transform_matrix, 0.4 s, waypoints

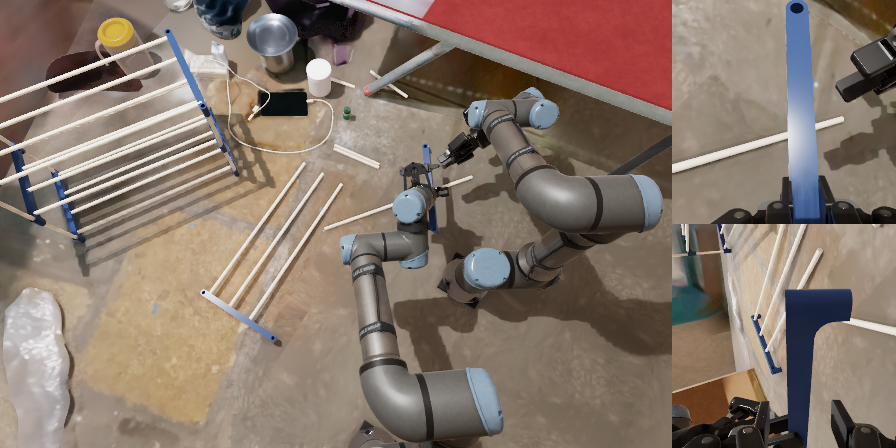R 258 -535 218, 43 82 -37, -36 -22 -91, 46. L 247 -433 203, -8 -58 -81, -77 -48 42, 20. Camera 245 115 1383, 16 -25 -96, -85 -53 0
right matrix: 0.828 -0.356 0.433 0.258 -0.526 -0.224 0.820 -0.535 -0.195 -0.907 -0.373 0.218; gripper: 0.046
left matrix: 0.638 -0.765 -0.082 0.247 -0.655 -0.484 -0.580 -0.433 0.404 0.424 -0.811 0.203; gripper: 0.020

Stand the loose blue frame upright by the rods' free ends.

right matrix: 0.830 -0.357 0.429 0.255 -0.523 -0.227 0.821 -0.540 -0.195 -0.906 -0.375 0.219
left matrix: 0.848 -0.519 0.105 0.353 -0.446 -0.807 -0.388 -0.459 0.286 0.282 -0.916 0.153; gripper: 0.000
